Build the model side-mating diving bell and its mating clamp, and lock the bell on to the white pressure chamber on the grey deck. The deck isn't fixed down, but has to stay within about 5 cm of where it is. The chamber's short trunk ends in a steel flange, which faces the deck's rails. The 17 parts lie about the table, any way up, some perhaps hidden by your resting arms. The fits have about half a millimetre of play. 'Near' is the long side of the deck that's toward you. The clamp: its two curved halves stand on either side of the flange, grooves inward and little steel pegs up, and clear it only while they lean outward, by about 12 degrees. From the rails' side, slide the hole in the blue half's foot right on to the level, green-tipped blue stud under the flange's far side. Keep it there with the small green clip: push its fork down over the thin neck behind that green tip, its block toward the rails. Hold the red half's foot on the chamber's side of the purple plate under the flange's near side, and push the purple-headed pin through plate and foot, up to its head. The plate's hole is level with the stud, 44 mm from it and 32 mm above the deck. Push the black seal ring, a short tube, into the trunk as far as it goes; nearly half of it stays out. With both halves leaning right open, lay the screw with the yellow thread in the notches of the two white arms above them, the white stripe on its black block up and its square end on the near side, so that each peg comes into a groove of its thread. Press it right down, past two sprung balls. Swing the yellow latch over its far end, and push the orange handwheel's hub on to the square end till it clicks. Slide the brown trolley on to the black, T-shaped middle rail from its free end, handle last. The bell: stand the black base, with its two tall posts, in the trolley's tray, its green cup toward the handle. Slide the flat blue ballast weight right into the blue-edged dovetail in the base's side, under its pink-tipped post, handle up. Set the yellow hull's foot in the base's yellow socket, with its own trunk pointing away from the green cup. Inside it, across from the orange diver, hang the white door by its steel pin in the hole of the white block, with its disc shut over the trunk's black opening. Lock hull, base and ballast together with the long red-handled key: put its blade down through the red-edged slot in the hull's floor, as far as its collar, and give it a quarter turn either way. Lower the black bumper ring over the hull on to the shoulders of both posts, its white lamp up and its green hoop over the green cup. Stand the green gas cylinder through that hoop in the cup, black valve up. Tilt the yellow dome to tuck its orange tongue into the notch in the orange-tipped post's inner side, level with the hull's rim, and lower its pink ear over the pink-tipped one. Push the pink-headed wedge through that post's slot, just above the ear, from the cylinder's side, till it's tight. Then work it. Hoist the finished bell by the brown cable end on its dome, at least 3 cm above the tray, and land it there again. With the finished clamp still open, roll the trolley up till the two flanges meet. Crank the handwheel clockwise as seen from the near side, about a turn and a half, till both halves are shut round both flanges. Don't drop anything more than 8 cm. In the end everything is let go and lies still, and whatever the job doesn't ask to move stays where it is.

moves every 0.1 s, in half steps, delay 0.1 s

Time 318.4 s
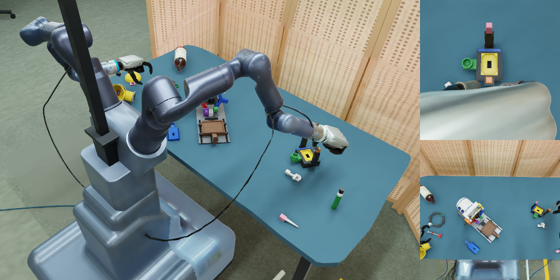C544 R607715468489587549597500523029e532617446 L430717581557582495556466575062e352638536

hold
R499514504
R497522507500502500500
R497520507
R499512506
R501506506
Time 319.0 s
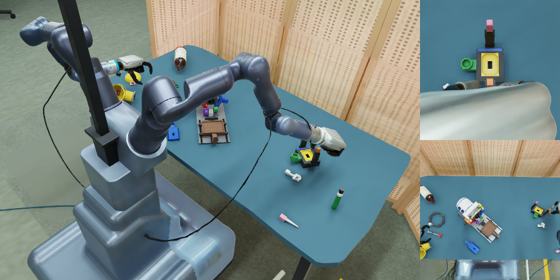C544 R606719470489587549598500522029e531620447 L430717581557582495556466575062e352638536

R499508504
R501510504
R499510504
R498510502
R501510504
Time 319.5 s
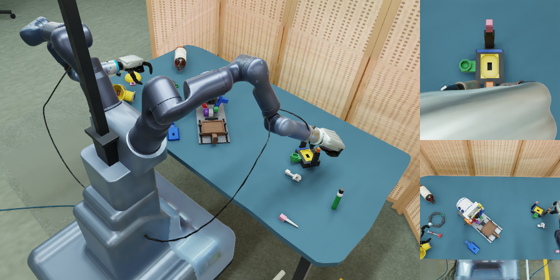C544 R606721471489587549598500522029e531622448 L430717581557582495556466575062e352638536

R501508504
R500506502498500500475
R500502500498500500475
R500498500500500500493
R500500500500500500493
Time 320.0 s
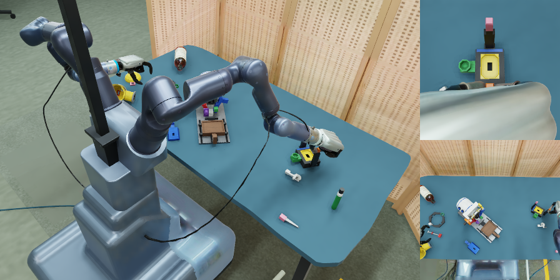C544 R606722471489587548598500522012e531622449 L430717581557582495556466575062e352638536

R500500502500500500493
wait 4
R500476502
R498454500
R479452518502488500493
R456468535502476500493
R454482535502476500493
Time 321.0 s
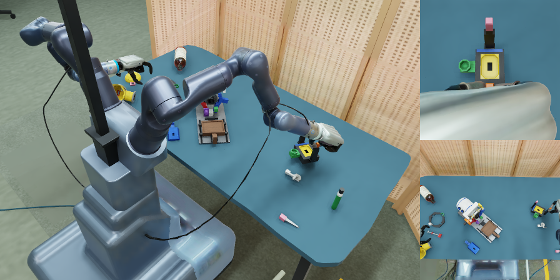C544 R601716474484587546595501530012e530616448 L430717581557582495556466575062e352638536

R456484535502476498493
R448486538502474498493
R450488538502476500493
R450488538502476500493
R446488538502472500493
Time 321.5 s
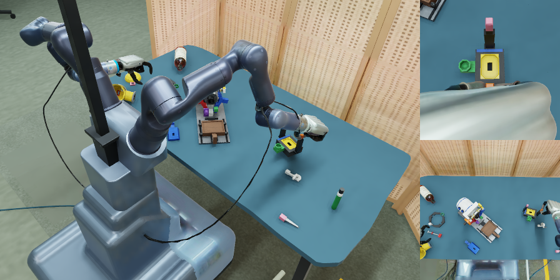C544 R588713482475587542587501549012e529612448 L430717581557582495556466575062e352638536

R450490536502474500493e500486490
R450488536502476500493
R444490537502474502493
R450490536502476500493
R450488538502476500493
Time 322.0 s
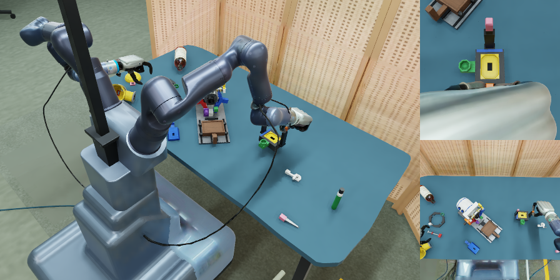C544 R574712491466587535573501568012e529609447 L430717581557582495556466575062e352638536

R444488539502472500493
R448490536502474500493
R448490536502476500493
R442490539502474502493
R446490538502476502493
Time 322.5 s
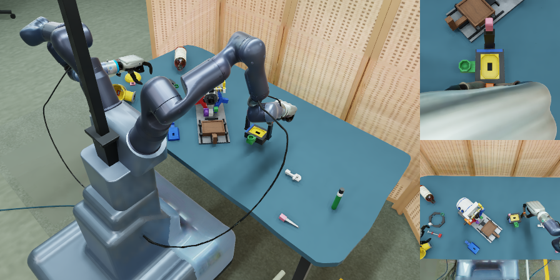C544 R560710500458587527555501583012e527607449 L430717581557582495556466575062e352638536

R448490536500474500493
R443490541502472500493
R448490536502474500493e498494500
R446492537502476500493e496494501
R446490538500474500493
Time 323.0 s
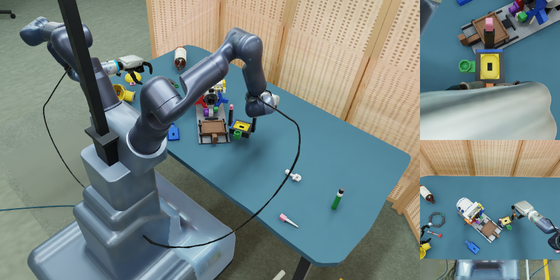C544 R548709508454587518537501593012e526606451 L430717581557582495556466575062e352638536

R450490536500476502493
R445492535502474500493
R439494536500472500493
R444492537500474502493
R448492536502474500493
